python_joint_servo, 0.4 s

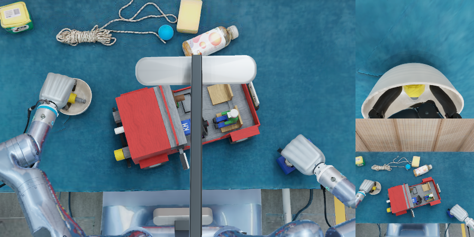R joints 21 -70 -12 -80 -107 63 -15, 251 -321 43, -24 24 -94, 70 71 0, 13, tips -28 100 106, -50 111 130, -53 87 95, -55 85 65, -70 83 53. L joints -54 -91 36 -62 42 67 -5, 448 347 34, -3 -35 -94, 96 -26 7, 37, tips 22 98 119, 45 124 139, 38 76 82, 48 75 63, 62 70 51. Camera 49 14 1346, 25 0 -97, 0 -100 0
right.servo_j([0.374, -1.229, -0.201, -1.395, -1.868, 1.094, -0.264])
right.gripper.move(0.013)
right.move_thumb(-0.028, 0.100, 0.106)
right.move_index(-0.050, 0.111, 0.130)
right.move_middle(-0.053, 0.087, 0.095)
right.move_ring(-0.055, 0.085, 0.065)
right.move_little(-0.070, 0.083, 0.053)
left.servo_j([-0.950, -1.586, 0.629, -1.082, 0.737, 1.174, -0.088])
left.gripper.move(0.037)
left.move_thumb(0.022, 0.098, 0.119)
left.move_index(0.045, 0.124, 0.139)
left.move_middle(0.038, 0.076, 0.082)
left.move_ring(0.048, 0.075, 0.063)
left.move_little(0.062, 0.070, 0.051)

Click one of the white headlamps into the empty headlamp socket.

right.servo_j([0.375, -1.229, -0.201, -1.402, -1.867, 1.087, -0.265])
right.gripper.move(0.000)
right.move_thumb(-0.028, 0.100, 0.107)
right.move_index(-0.050, 0.112, 0.130)
left.servo_j([-0.946, -1.589, 0.629, -1.073, 0.740, 1.171, -0.092])
left.gripper.move(0.046)
left.move_index(0.045, 0.125, 0.140)
